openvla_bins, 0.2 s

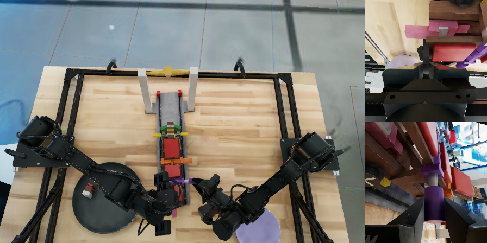R 45 210 938, -76 -46 46, 0 -71 -70, 19. L -18 269 882, 69 28 66, -7 -89 44, 8. Camera 1037, 2 -40 -92

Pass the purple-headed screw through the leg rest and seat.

125 128 128 128 128 128 52 128 128 128 128 128 128 0
